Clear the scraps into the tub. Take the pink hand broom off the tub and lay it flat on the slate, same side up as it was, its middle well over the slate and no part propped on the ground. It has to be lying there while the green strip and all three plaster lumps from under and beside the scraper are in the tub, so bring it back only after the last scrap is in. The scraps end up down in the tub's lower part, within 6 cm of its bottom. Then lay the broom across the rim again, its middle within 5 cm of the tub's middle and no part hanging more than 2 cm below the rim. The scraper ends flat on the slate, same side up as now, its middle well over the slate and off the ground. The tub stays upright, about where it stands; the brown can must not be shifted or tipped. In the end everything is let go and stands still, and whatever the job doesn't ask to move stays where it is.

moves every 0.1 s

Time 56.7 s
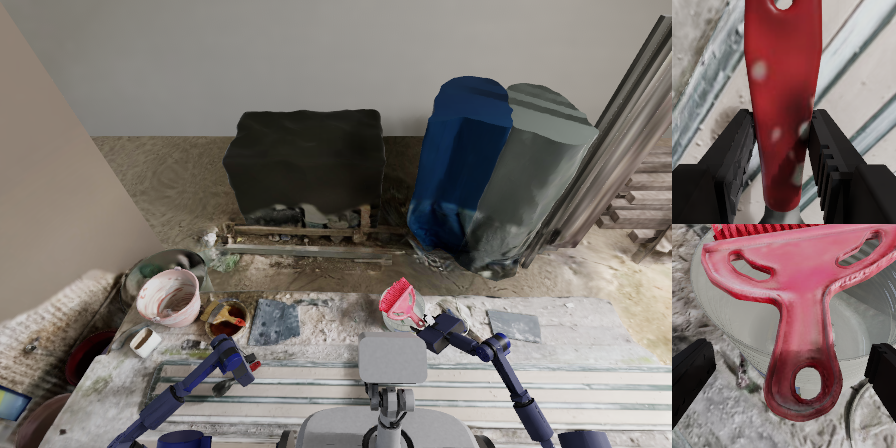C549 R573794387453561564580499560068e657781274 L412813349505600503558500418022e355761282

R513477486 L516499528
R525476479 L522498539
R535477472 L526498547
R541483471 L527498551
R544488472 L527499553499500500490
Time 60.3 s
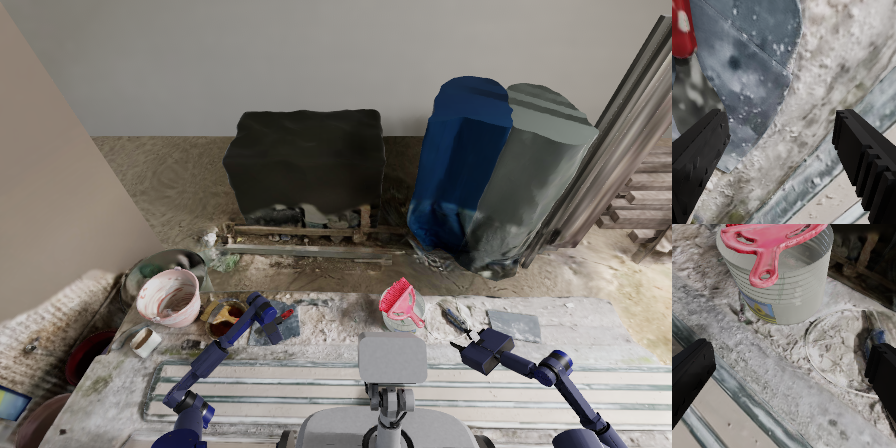C549 R601780366453561564580499560068e690760256 L431809379505600504557500418045e379764311

L493497443
L492497446
L493498455
L494498463
L496498476
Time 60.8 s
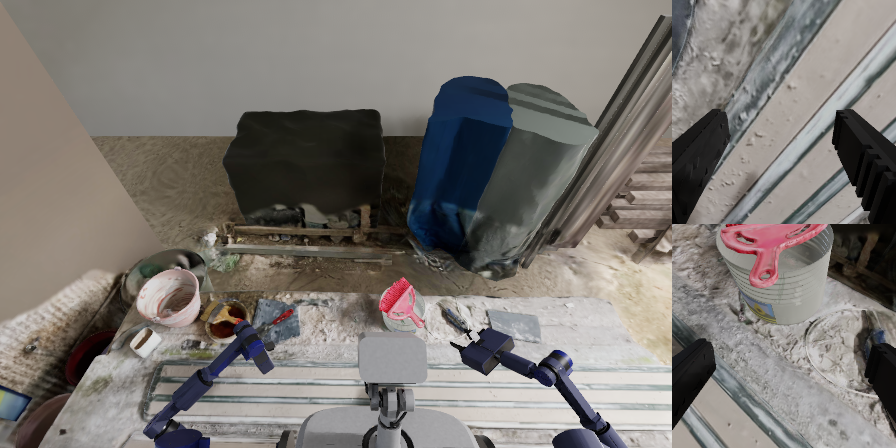C549 R601780366453561564580499560068e690760256 L428807355505600504557500418045e371769294

L498500486
L499500493
L499501498
hold
hold
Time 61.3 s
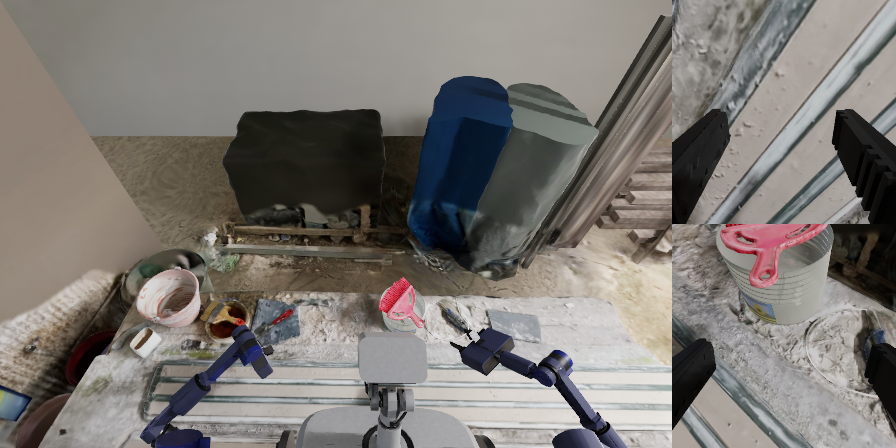C549 R601780366453561564580499560068e690760256 L427807353505600503557500418045e369769292

hold
hold
hold
hold
hold
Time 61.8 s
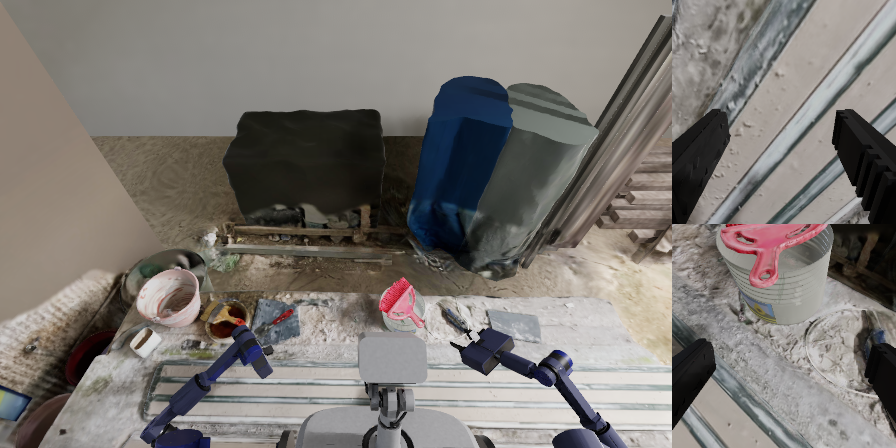C549 R601780366453561564580499560068e690760256 L427807353505600503557500418045e369769292

hold
hold
hold
hold
hold
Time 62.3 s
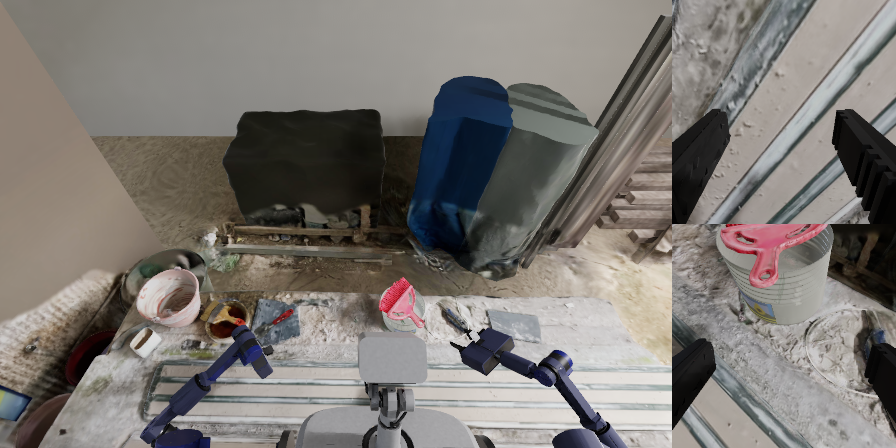C549 R601780366453561564580499560068e690760256 L427807353505600503557500418045e369769292

done
